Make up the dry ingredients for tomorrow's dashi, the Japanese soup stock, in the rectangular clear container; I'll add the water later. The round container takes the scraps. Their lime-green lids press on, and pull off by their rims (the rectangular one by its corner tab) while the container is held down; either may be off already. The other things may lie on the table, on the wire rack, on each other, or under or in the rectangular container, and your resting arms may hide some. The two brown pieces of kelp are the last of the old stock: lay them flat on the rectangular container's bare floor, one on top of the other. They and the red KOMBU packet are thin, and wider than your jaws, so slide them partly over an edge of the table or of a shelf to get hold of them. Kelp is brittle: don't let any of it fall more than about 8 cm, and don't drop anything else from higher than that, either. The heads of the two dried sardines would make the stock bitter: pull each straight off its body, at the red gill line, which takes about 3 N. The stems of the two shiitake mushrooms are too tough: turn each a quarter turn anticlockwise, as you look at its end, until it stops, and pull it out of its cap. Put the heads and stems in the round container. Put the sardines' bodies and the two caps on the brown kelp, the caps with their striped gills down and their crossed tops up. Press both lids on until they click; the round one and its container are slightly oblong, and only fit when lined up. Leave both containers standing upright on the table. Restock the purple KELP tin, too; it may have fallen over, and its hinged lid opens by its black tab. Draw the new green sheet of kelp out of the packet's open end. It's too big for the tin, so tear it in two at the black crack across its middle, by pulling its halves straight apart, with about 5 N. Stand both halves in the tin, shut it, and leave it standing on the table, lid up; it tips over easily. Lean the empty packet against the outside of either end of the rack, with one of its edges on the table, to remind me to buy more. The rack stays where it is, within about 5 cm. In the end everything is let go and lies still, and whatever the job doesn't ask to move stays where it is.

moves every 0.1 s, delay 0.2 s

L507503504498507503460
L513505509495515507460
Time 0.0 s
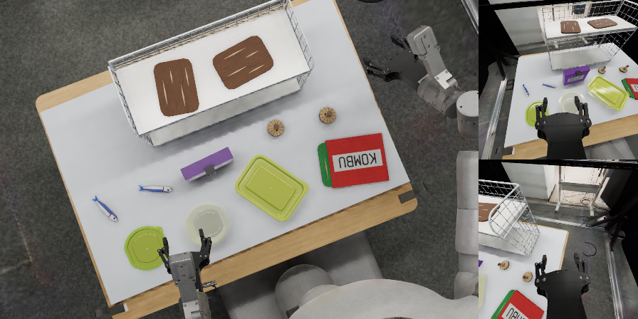C586 R572801334449557564579500562071e610766211 L468804235481559579597501523071e501734113

L516506512495518508465
L516505512495517507484
L516506511495517507494
L516505512495518508500
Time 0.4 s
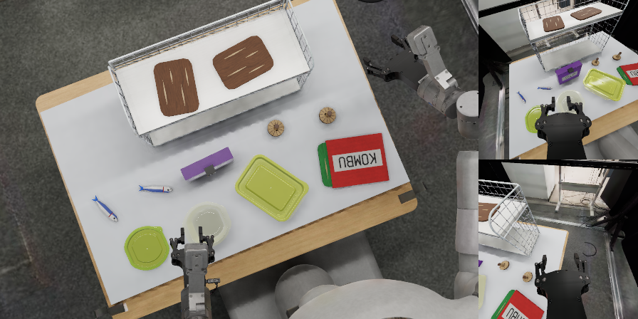C586 R572801334449557564579500562071e610766211 L473806238491562578599511503028e492737114

L516506512495518508500
L516505513495518508500
L516505512495518508500
L515505512495517508500
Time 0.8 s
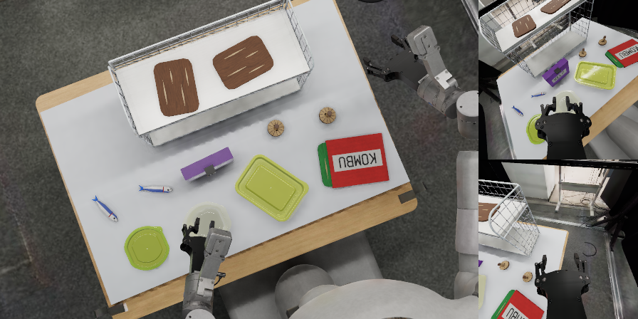C586 R572801334449557564579500562071e610766211 L479809242503568573595521477025e479740118

L515506512495517508500
L515505512495518508500
L515505512495518508500
L514505513495517508500
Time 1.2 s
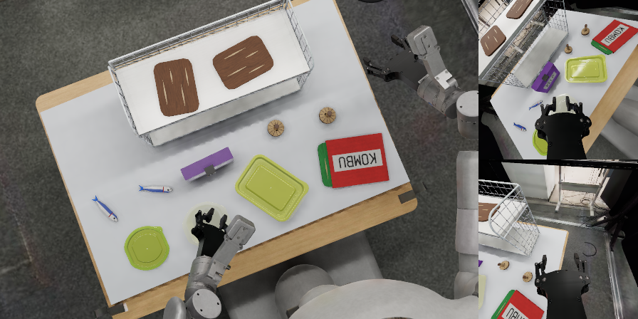C586 R572801334449557564579500562071e610766211 L486811246512575565583528452025e467745127

L514505513496517508500
L514504513496518508500
L514505512495518508500
L514505514495517508500
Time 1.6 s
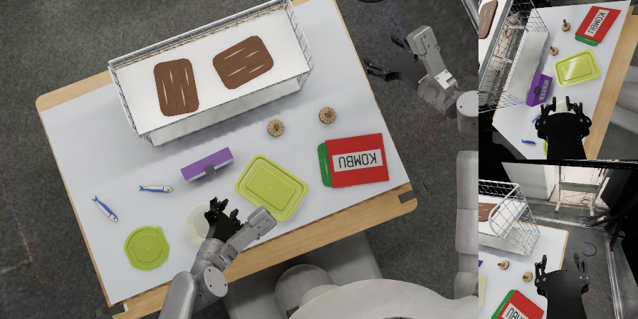C586 R572801334449557564579500562071e610766211 L493814250519581555565532430025e457748140

L514505513495517508500
L515504514496517508500
L514504514496517508500
L516504514496518508500
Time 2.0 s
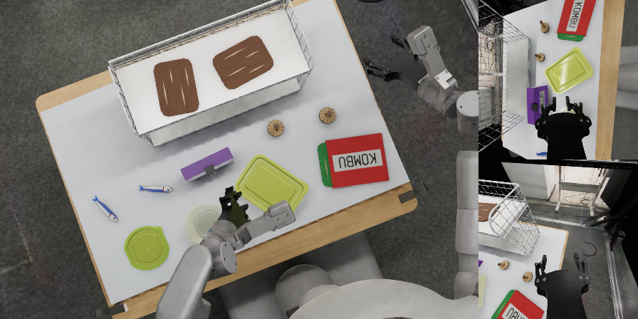C586 R572801334449557564579500562071e610766211 L498817254522587543544531416025e451751154

L515504514496518508500
L515504514495517507500
L515505514495517508500
L515505514496517508500
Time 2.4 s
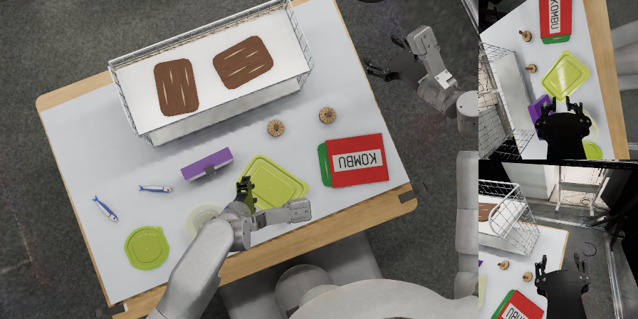C586 R572801334449557564579500562071e610766211 L505819258521593529514527405025e449753173

L516504513495517508500e501491548
L515505513495517508500e502486551
L513504515496518508500
L514505512495518508500
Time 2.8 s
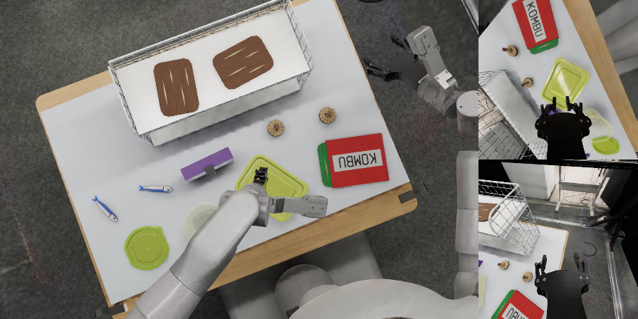C586 R572801334449557564579500562071e610766211 L512822263516597517487519403025e451752191

L514504512496516508500
L512503511497513506500e510482538
L509503508497511505500e506480534
L500501508499507504500
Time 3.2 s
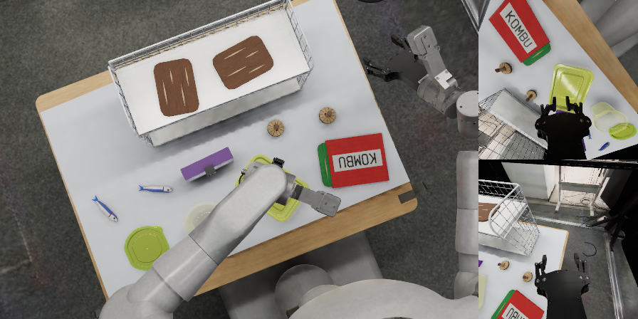C586 R572801334449557564579500562071e610766211 L518824266509599507463510408025e456748206

L503501504499505503500
L504502503498505503500e505487518
L506501504498506502500e506483522
L502500507499506503500
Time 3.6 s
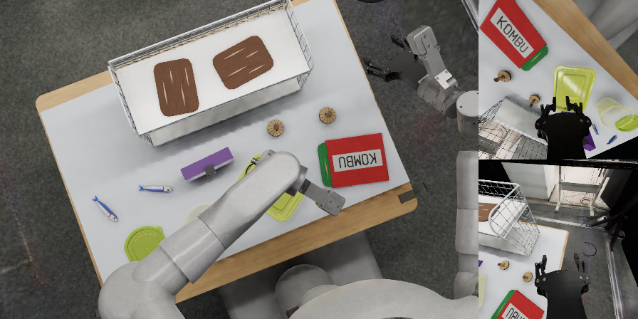C586 R572801334449557564579500562071e610766211 L520825268505600503453505412025e459743215

L503501505499506503500
L505502504499506503500
L503501503499503502500e505484516
Le501485513
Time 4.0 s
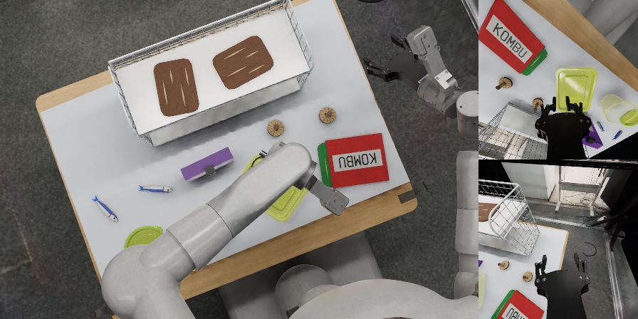C586 R572801334449557564579500562071e610766211 L522826270502600501446501416025e461739222

L495499505
hold
hold
hold
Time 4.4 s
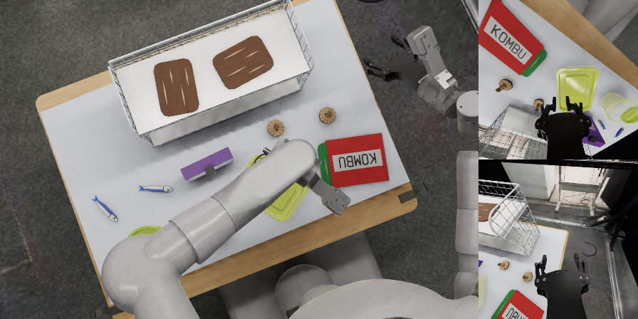C586 R572801334449557564579500562071e610766210 L522826271500600500445500417025e463735225

R496501494506495498464 L502511501
R491503487512489495464 L504523502500501500500
R491508481513487494476 L504521500
R492509481512488494494 L502514499e507498505
R493509481512488494500 L500507500500501500475e502493507
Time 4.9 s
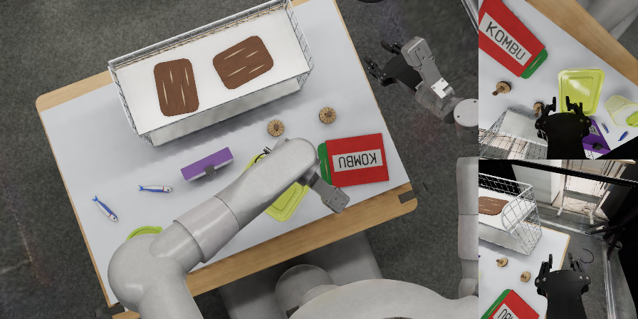C586 R569801331444551566572489569039e612765207 L523831271500600500444500417025e465737225

R492508482513487494500 L498502501501501501475
R492509482513488493500 L500498499500504501486
R492509482513488494500 L502494497500508501490
R491508481513487494500 L505495496500515500490
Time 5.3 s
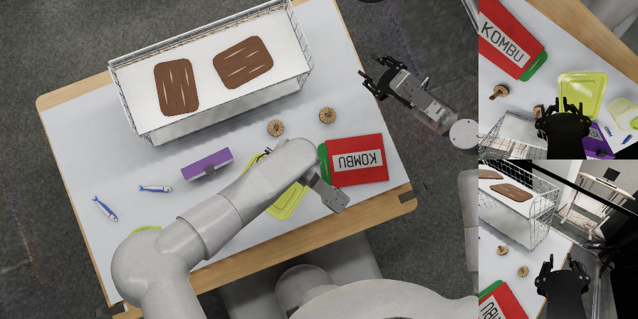C586 R566802324436542564556469576036e617763203 L523834271500600500443500418011e466735227

R492508482512488494500 L506497496500519500490e501487510
R491507483513488495500 L506499496500519500490e503486510
R492507483513487494500 L506498496501520500490
R492507483513487494500 L505499495501520500490
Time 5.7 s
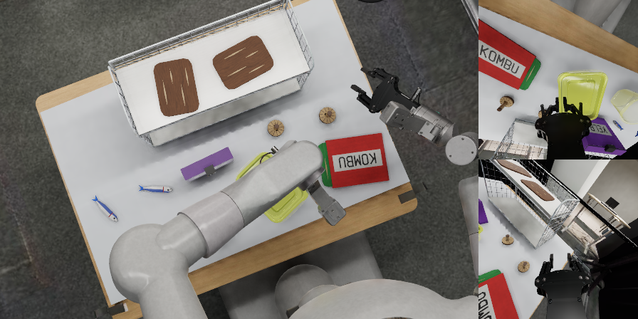C586 R562804318429536561541451577036e621761201 L525833270500600499429500430011e466733229

R492506484513488495500 L505499495500520500490
R491507483513488495500 L505499494500519501490
R491506484514488495500 L505499494501519501490
R491505485514487495500 L504499494500520500490
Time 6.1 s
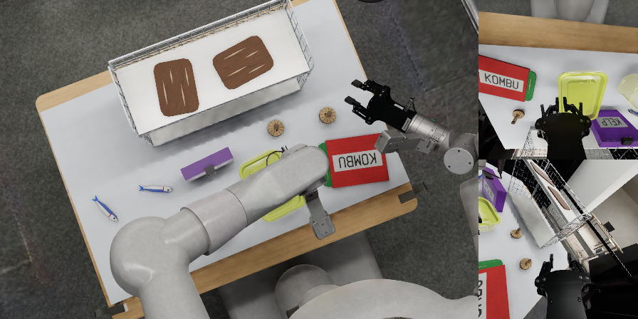C586 R558806312421530553523433571036e624760202 L527832268501600500412500453011e467729232

R491504486513487496500 L503499494500520500490
R491504486514488496500 L502499494500519500490
R491504486514488496500 L502500492500519500490
R490503486514488496500e512496512 L501500493500520500490
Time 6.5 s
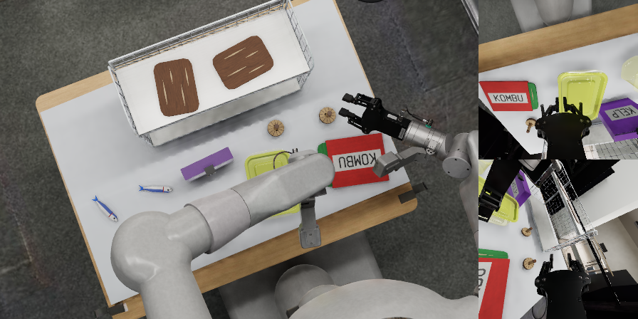C586 R554808305414525543505419558036e625760204 L529832265500600500402500480011e469727233

R490503487514488496500e517493515 L501499493500520500490e498502498
R493505485514487495500 L500499494501519500490e496505496
R492504485514487495500 L500500491500518500490
R491503486513487495500 L499500492499519500490
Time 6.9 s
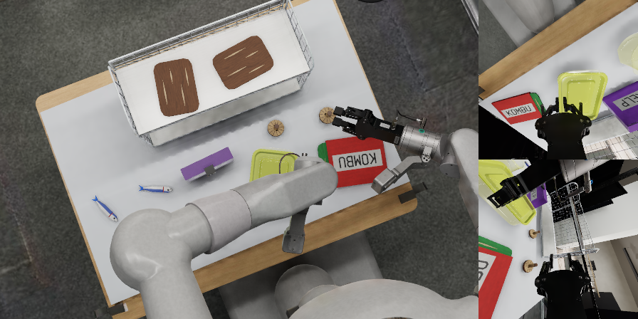C586 R549810297408523531489407536036e629758209 L529832262500600500401500513011e469725234

R491503487513487495500e518490521 L498500493500520500490
R492503488514487495500e519488523 L498500494500519500490e496503497
R493505485514486494500 L498500493500519500490e495506495
R492504486514487495500 L500504493500512499490
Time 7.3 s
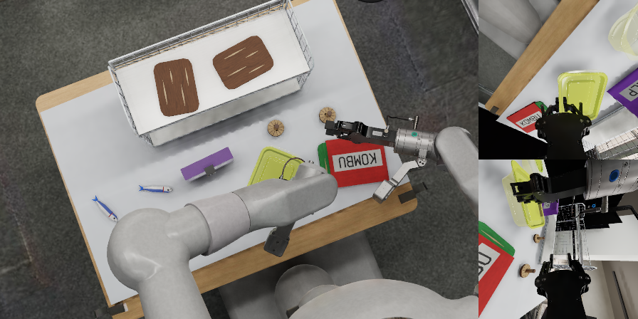C586 R545811291405524518479403513036e633756215 L529832259500600500409500541011e468724234

R491503486514487495500 L500507495500507500490
R491503486514487495500 L499505497499503501514
R491502487514486495500 L500502499499501500514
R491502487514486495500 L498490499500500500531e491504494
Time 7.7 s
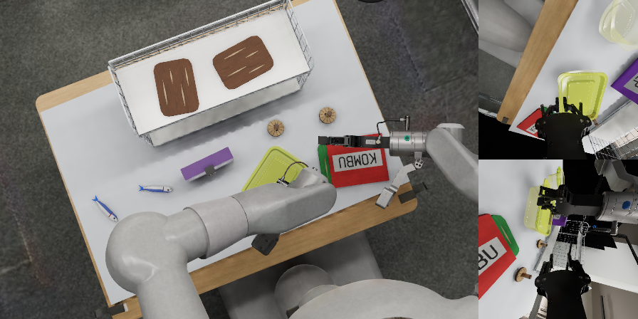C586 R542814284404529505471405489036e637753221 L528834257500600500416500555012e467726233

R490501488514487495500 L494479500501500500524e484500493
R491502487512488495500 L485483492505499496515
R492501488511489495500 L474492488509500494500
R494501492509491496500 L473498486507500495500
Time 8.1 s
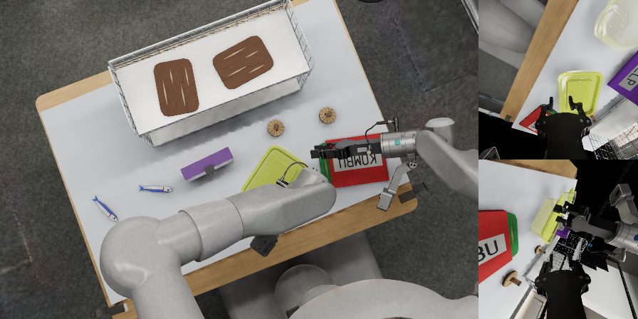C586 R538815278407537493468412465036e639751226 L527829257501600502417500555042e462726231

R494501492509491496500 L474498486507500495500
R493502490510490496500 L471498485509500494500
R494501492508492497500 L472500485507499495500
R494501492508492496500 L473500484507499495500
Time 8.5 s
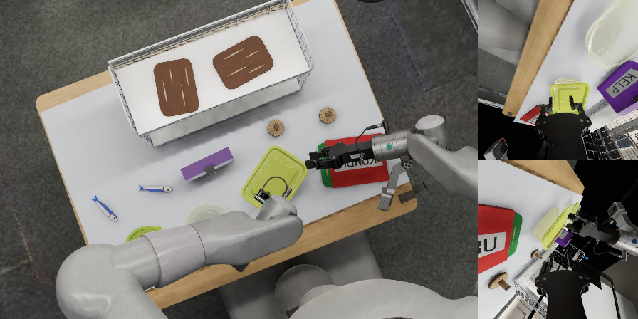C586 R536817274411544486468420448036e639750229 L517827252510598515417500556044e447723221

R493502490510490494500 L470499485509500494500
R493500491509491496500 L473500485507499495500
R493501490510490495500e503493514 L486500492503499498500e487498479
R492504488512488493500e502491518 L497499497e496502491
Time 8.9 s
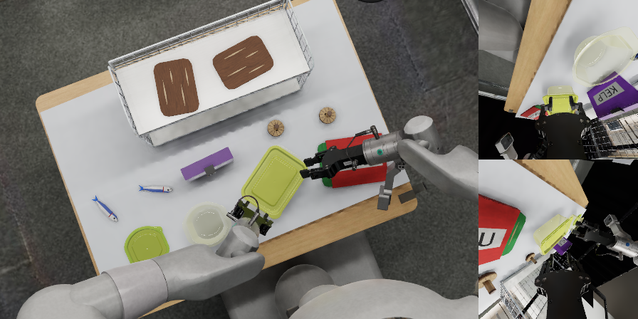C586 R533818269417552481471430435036e639749232 L505827247518595527417500556044e434720208

R491502487513487493500
R491502487513487493500
R491501487511488493500
R491500490509490494500e497491523
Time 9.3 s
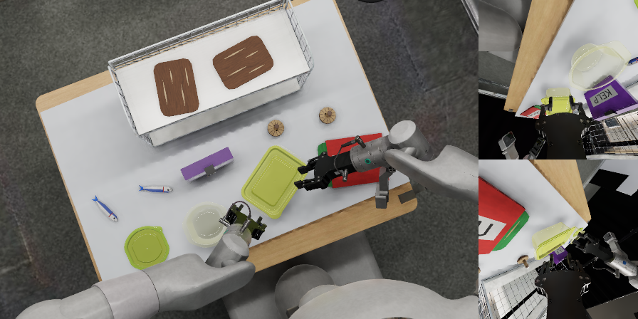C586 R530820264426564477477445420036e639747237 L503827245519594529417500555044e431719203

R491500492508492495500e497489524
R498499499506495497500
R497499499504496498500
R498502497504496497500
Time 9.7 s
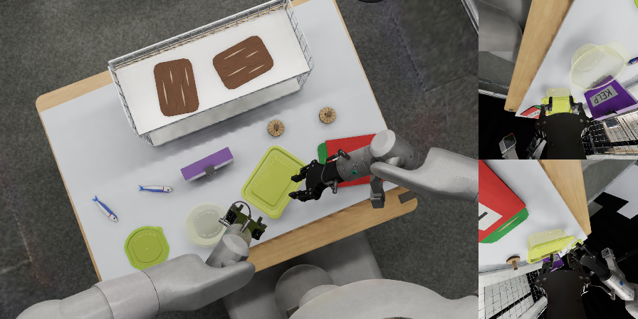C586 R527821259435572476484456412036e638745244 L503827245519594529417500555044e431719203

R495500495504496497500e496492516
R495500495504495497500e496490519
R498499500506495497500
R497499499505496497500
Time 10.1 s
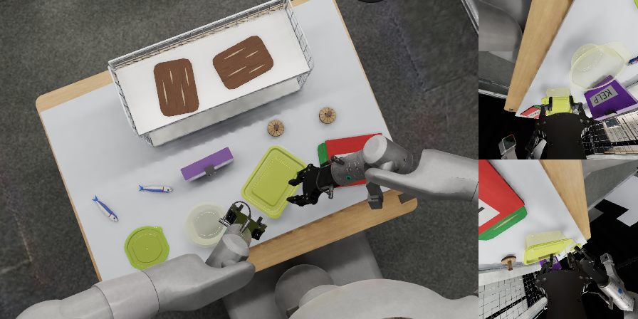C586 R526822257440576476487461409036e637744247 L503827245519594529417500555044e431719203

R498500497502497499500
R497499499e499496507
Re500496506
R501500503
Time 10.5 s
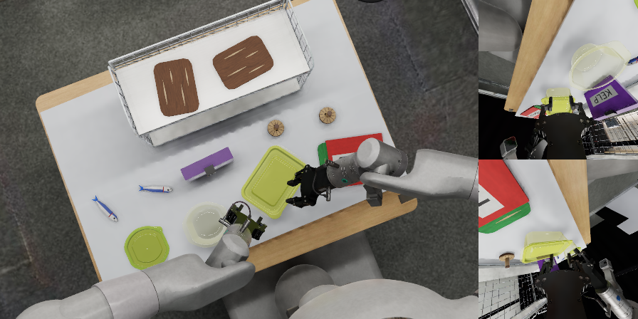C586 R525822256443579477491466406036e635743250 L503827245519594529417500555044e431719203

R501500502
hold
hold
R496502495506495495500
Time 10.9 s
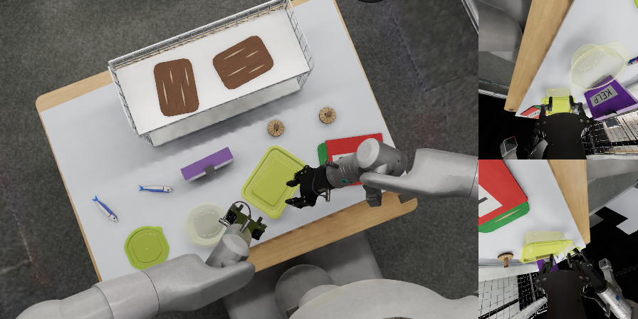C586 R525822256443579477491466406036e635742252 L503827245519594529417500555044e431719203

R493504488511490491500
R485500482511488492500
R486500483511488492500e472501522
R486500484510488492500e471498524
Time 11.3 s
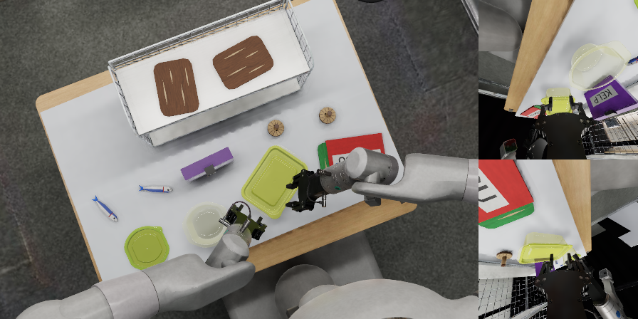C586 R525824254453586481496477403036e631743254 L503827245519594529417500555044e431719203

R488499491510489493500
R489498492508491496500
R493499493504495498500
R495500494503496498500e486494513
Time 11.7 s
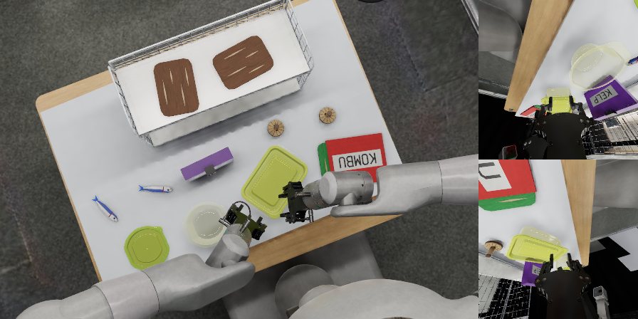C586 R522825249466593488509490401036e621744260 L503827245519594529417500555044e431719203

R495500494504496497500e483492516
R494499498505495497500
R494500496504496497500
R495501495504496497500
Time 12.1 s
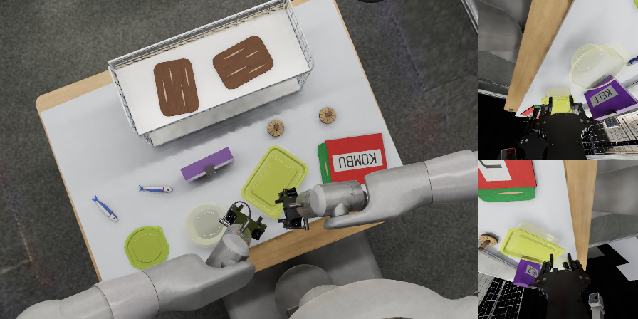C586 R520825246470595491515495401036e615743264 L503827245519594529417500555044e431719203

R495501494504496497500e482495510
R497500496502497498500e487493510
R496498502
hold
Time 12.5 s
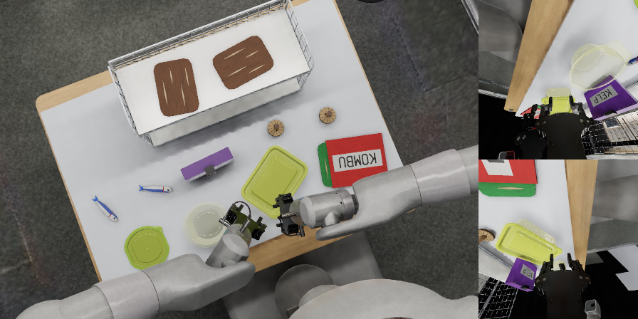C586 R519826244475597494519499402036e610743266 L503827245519594529417500555044e431719203

hold
hold
R499506499500500500495
R498511499500501500495
R498511497
